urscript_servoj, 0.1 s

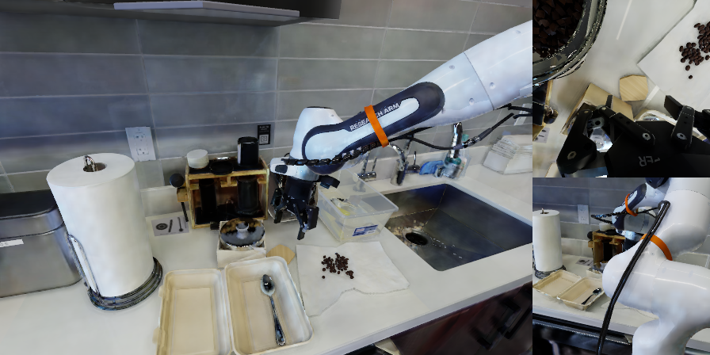R joints -26 44 36 -95 -16 132 -83, 673 100 79, -3 21 -98, -100 -9 1, 88. Camera 246 501 550, 71 -53 -46, -58 -81 3
servoj([-0.4507, 0.7617, 0.6346, -1.6625, -0.2730, 2.3044, -1.4439])
rq_move(0)

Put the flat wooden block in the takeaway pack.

servoj([-0.4538, 0.7844, 0.6267, -1.7437, -0.2296, 2.4580, -1.3211])
rq_move(1)
